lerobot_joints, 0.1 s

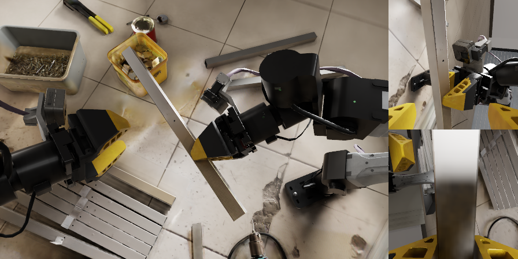R joints 53 60 49 -18 -35 70, 119 -83 260, -2 92 -38, 7 -38 -92, 22. L joints -58 71 66 -16 19 -82, 170 33 318, 20 -92 -35, 5 -35 94, 56. Camera 0 -12 683, 36 -17 -92, -36 -93 3
{"right_j1.pos": 52.9, "right_j2.pos": 59.9, "right_j3.pos": 49.1, "right_j4.pos": -17.6, "right_j5.pos": -34.8, "right_j6.pos": 69.5, "right_grip.pos": 24, "left_j1.pos": -57.5, "left_j2.pos": 71.3, "left_j3.pos": 65.8, "left_j4.pos": -16.1, "left_j5.pos": 19.2, "left_j6.pos": -81.8, "left_grip.pos": 60}

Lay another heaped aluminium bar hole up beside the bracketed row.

{"right_j1.pos": 53.3, "right_j2.pos": 61.1, "right_j3.pos": 51.0, "right_j4.pos": -20.6, "right_j5.pos": -33.1, "right_j6.pos": 68.2, "right_grip.pos": 0, "left_j1.pos": -57.2, "left_j2.pos": 73.3, "left_j3.pos": 68.2, "left_j4.pos": -18.0, "left_j5.pos": 18.3, "left_j6.pos": -81.3, "left_grip.pos": 61}
